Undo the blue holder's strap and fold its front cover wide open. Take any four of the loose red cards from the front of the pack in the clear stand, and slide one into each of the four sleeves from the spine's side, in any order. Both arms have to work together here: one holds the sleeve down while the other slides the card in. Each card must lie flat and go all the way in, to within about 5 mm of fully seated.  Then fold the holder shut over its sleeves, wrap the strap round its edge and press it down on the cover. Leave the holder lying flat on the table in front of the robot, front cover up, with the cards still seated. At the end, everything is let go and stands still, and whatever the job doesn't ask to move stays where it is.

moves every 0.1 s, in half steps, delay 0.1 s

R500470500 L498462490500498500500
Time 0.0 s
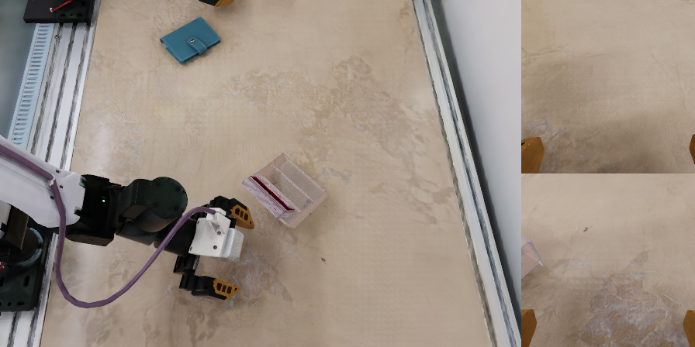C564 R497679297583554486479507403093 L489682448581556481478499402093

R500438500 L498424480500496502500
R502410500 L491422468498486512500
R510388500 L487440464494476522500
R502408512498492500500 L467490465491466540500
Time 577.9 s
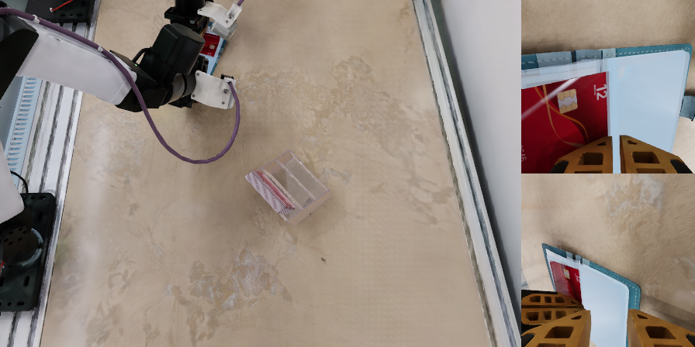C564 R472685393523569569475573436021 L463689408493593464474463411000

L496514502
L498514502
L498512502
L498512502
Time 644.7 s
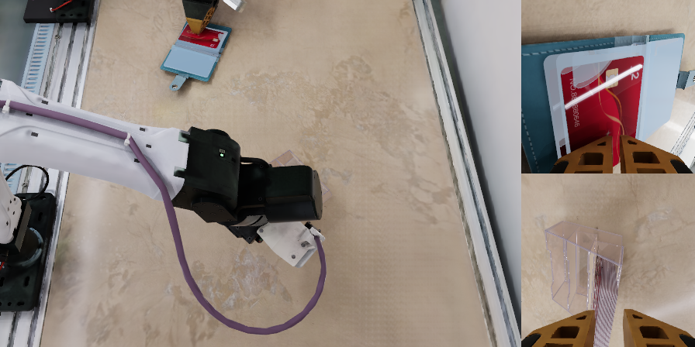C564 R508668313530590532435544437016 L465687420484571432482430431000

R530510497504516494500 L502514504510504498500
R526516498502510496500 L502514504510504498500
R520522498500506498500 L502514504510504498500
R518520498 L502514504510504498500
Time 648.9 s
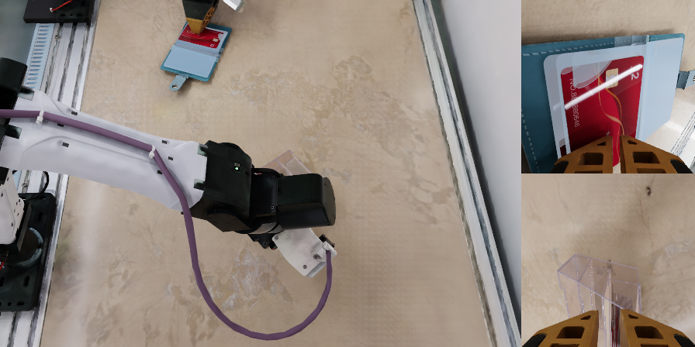C564 R516673313538587531431549446011 L465687420484571432482430431000

R486508508500498506500 L502514504510504498500
R486508508500498506500 L502514504510504498500
R486508508500498506500 L502514504510504498500
R486508508500498506500 L502514504510504498500
R486508508500498506500 L502514504510504498500
R486508508 L502514504510504498500
R486508504 L502514504510504498500
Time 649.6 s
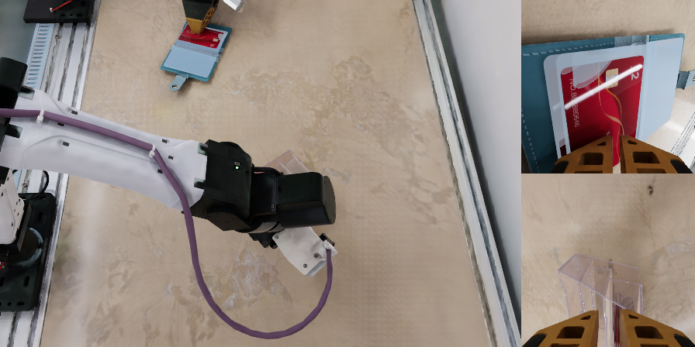C564 R516673313538587531432549446011 L465687420484571432482430431000

R488508502 L502514504510504498500
R490506500 L502514504510504498500
R492506500 L502514504510504498500
R492506500 L502514504510504498500
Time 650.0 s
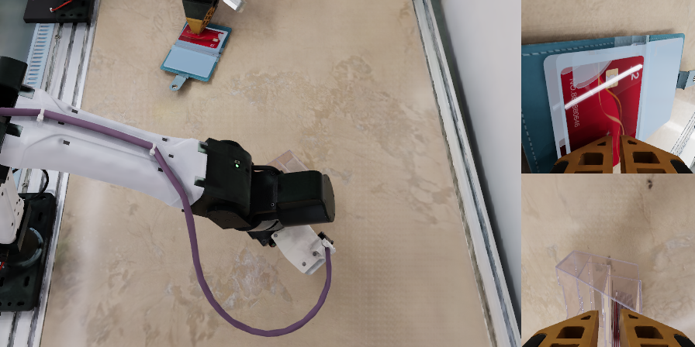C564 R515673314536588531431548446011 L465687420484571432482430431000

R492506500 L502514504510504498500
R494506500 L502514504510504498500
R492506500 L502514504510504498500
R494506500 L502514504510504498500
R494506500 L502514504510504498500
R494506500 L502514504510504498500
R494506500 L502514504510504498500
R494506500 L502514504510504498500
R494506498 L502514504510504498500
R494506498 L502514504510504498500
R494506498 L502514504510504498500
R494504500 L502514504510504498500
R494504500 L502514504510504498500
R496504498 L502514504510504498500
R496504498 L502514504510504498500
R496504498500500500489 L502514504510504498500
R496504498500500500489 L502514504510504498500
R496504498 L502514504510504498500
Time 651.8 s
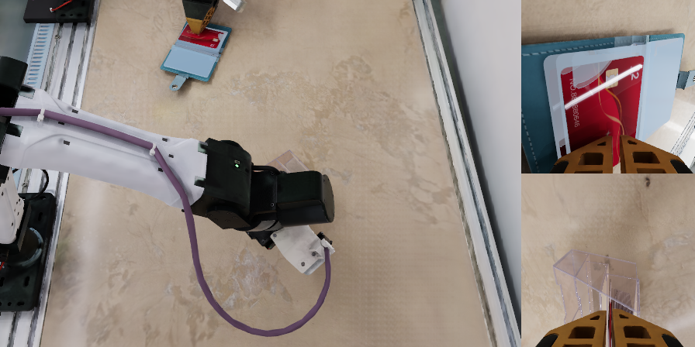C564 R515673314536588531431548446000 L465687420484571432482430431000

R496504500 L502514504510504498500
R496504498 L502514504510504498500
R496504500 L502514504510504498500
R496504500 L502514504510504498500
R496504498 L502514504510504498500
R496504498 L502514504510504498500
R496502500 L502514504510504498500
R496502500 L502514504510504498500
R496502498 L502514504510504498500
R498502498 L502514504510504498500
R498502498 L502514504510504498500
R496502500 L502514504510504498500
R496502500 L502514504510504498500
R496504498 L502514504510504498500
R496502498 L502514504510504498500
R498502498 L502514504510504498500
R498502498 L502514504510504498500
R496502498 L502514504510504498500
R496502498 L502514504510504498500
R496502498 L502514504510504498500
R498502500 L502514504510504498500
R498502498 L502514504510504498500
R498502498 L502514504510504498500
R496502500 L502514504510504498500
R498502498 L502514504510504498500
R498502498 L502514504510504498500
R496502500 L502514504510504498500
R492490498502498500500 L502514504510504498500
R488476496 L502514504510504498500
R484466494 L502514504510504498500
R484454490 L502514504510504498500
R478436486 L502514504510504498500
R478418482 L502514504510504498500
R482398478502496492500 L502514504510504498500
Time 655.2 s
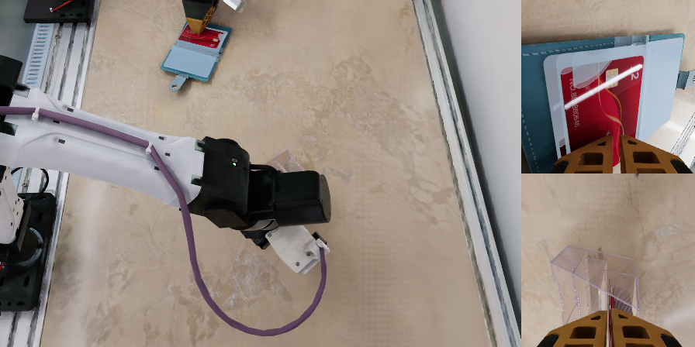C564 R512672313533589531429545446000 L465687420484571432482430431000

R486386476502496488500 L502514504510504498500
R492406484502496488500 L502514504510504498500
R496430492502496488500 L502514504510504498500
R500454498502496490500 L502514504510504498500
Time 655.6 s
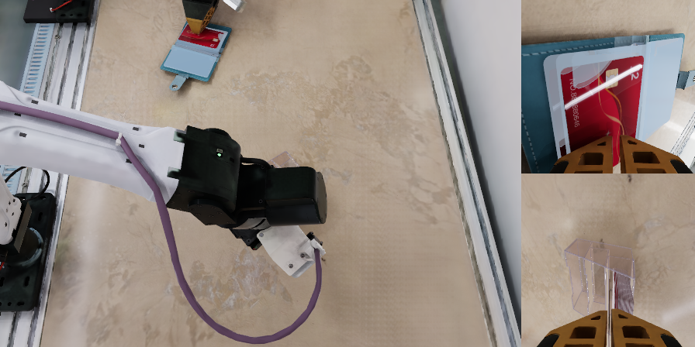C564 R510663310533590530429544446000 L465687420484571432482430431000

R506466496502498490500 L502514504510504498500
R510464496502498490500 L502514504510504498500
R510464496502498488500 L502514504510504498500
R510464496502498488500 L502514504510504498500
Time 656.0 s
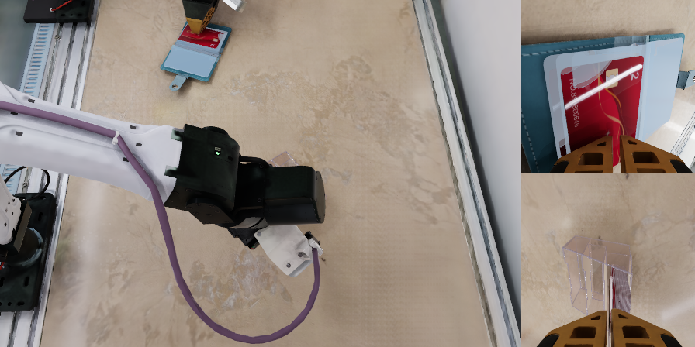C564 R509663310532590530428544446000 L465687420484571432482430431000

R510464496502498488500 L502514504510504498500
R510464496502498488500 L502514504510504498500
R510464496502498488500 L502514504510504498500
R510464496502498488500 L502514504510504498500
R510466498502498490500 L502514504510504498500
R508474502502498492500 L502514504510504498500
R504486504 L502514504510504498500
R500496504 L502514504510504498500
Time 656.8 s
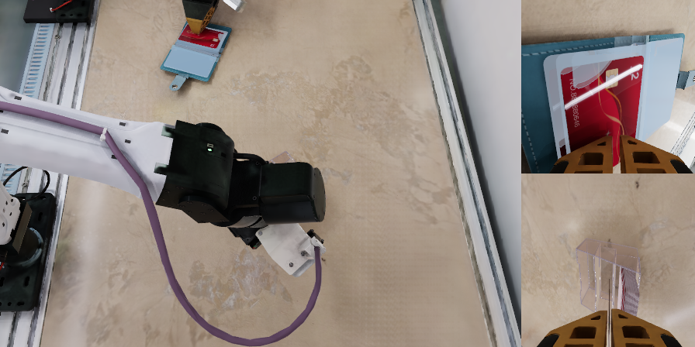C564 R510659309536588531430547446000 L465687420484571432482430431000

L502514504510504498500
L502514504510504498500
L502514504510504498500
L502514504510504498500
R495486530504494498500 L502514504510504498500
R491474556508490494500 L502514504510504498500
R489464574512490492500 L502514504510504498500
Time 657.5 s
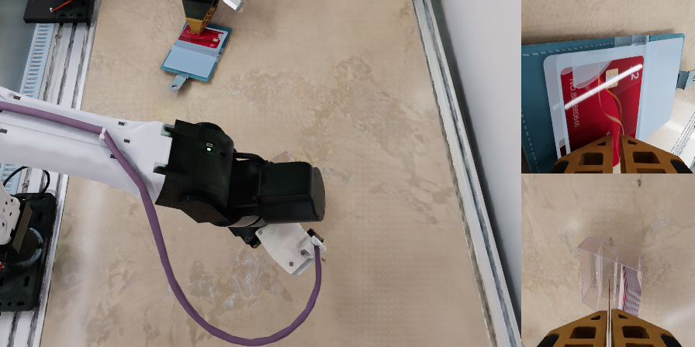C564 R510658310536588532431548445000 L465687420484571432482430431000

R478466592514486490500 L502514504510504498500
R470480595516488492500 L502514504510504498500
R468498583514490496500 L502514504510504498500
R463514579516490496500 L502514504510504498500
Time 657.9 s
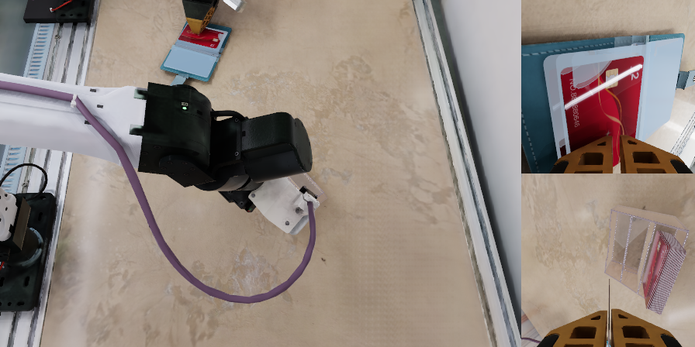C564 R506651323538584539440555442000 L465687420484571432482430431000

R461524577516488494500 L502514504510504498500
R455526581518486492500 L502514504510504498500
R473516562516492492500 L502514504510504498500
R477514562516492488500 L502514504510504498500
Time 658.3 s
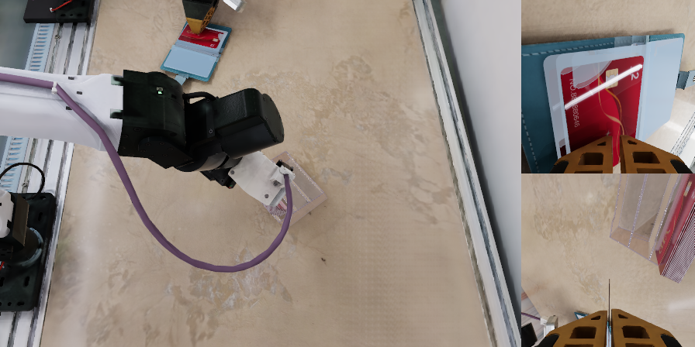C564 R498654334535581547445559441000 L465687420484571432482430431000

R473516566516490488500 L502514504510504498500
R459524579518486488500 L502514504510504498500
R471516565516488490500 L502514504510504498500
R473514564518490488500 L502514504510504498500
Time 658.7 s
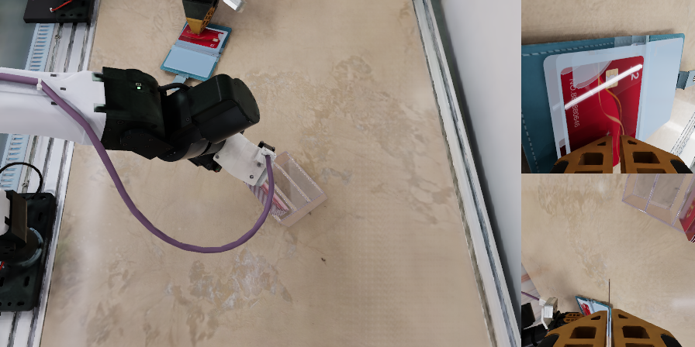C564 R492656343534576555452564440000 L465687420484571432482430431000

R471514565518490488500 L502514504510504498500
R457520579518486488500 L502514504510504498500
R469514563516490490500 L502514504510504498500
R471512563518490488500 L502514504510504498500
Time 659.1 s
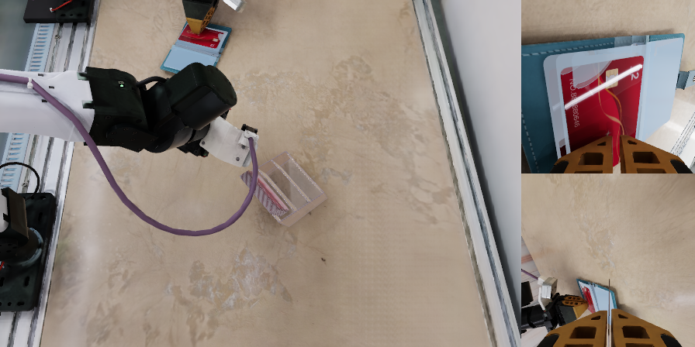C564 R485659353532572562459569441000 L465687420484571432482430431000

R469512565518490488500 L502514504510504498500
R455516579520486488500 L502514504510504498500
R467510563518490490500 L502514504510504498500
R473514562518490488500 L502514504510504498500
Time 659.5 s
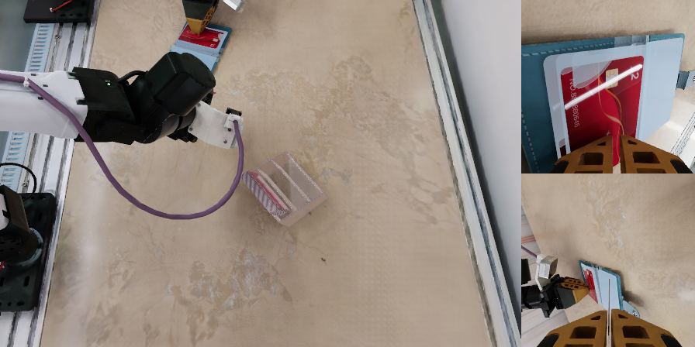C564 R478662362530567568466574442000 L465687420484571432482430431000

R475518566520490488500 L502514504510504498500
R465524573520486488500 L502514504510504498500
R471534579520488488500 L502514504510504498500
R481544580518494488500 L502514504510504498500
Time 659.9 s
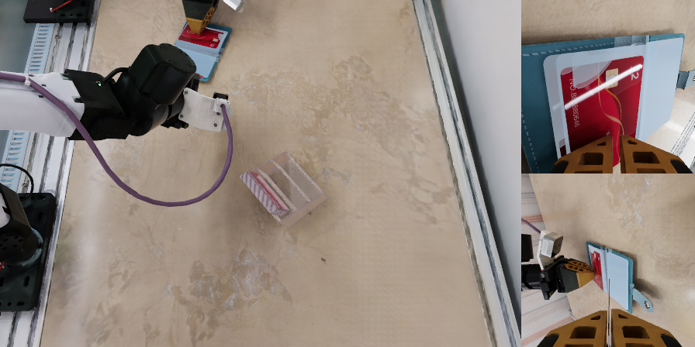C564 R472663372527560575475580445000 L465687420484571432482430431000

R495550578516498492500 L502514504510504498500
R507548574516504492500 L502514504510504498500
R527538566518508490500 L502514504510504498500
R533530557516510488500 L502514504510504498500
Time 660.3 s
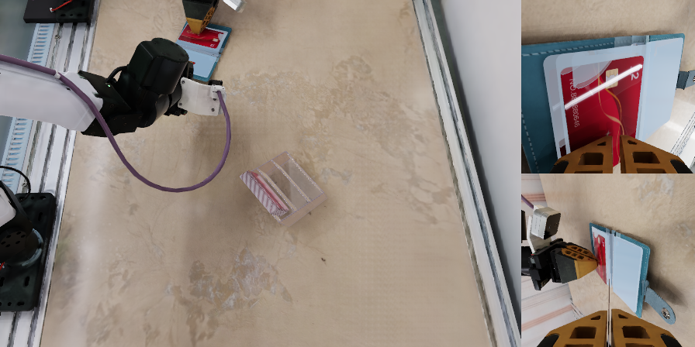C564 R468671384522554581480584449000 L465687420484571432482430431000

R535520547516510488500 L502514504510504498500
R531510543514510488500 L502514504510504498500
R531504541514508488500 L502514504510504498500
R527504537512508490500 L502514504510504498500
